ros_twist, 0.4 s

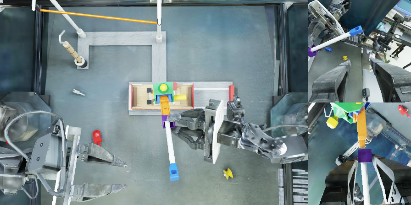R -3 -26 294, 25 88 -41, -77 -8 -64, 22. L -98 72 401, -12 -95 -30, -89 -3 45, 30. Camera -3 4 857, 8 2 -100, 1 -100 -2

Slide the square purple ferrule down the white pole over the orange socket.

right_twist: {linear: {x: 0.000, y: 0.000, z: 0.002}, angular: {x: 0.00, y: 0.00, z: 0.00}}
right_gripper: {position: 0.000}
left_twist: {linear: {x: 0.000, y: 0.000, z: 0.000}, angular: {x: 0.00, y: 0.00, z: 0.00}}
left_gripper: {position: 0.030}
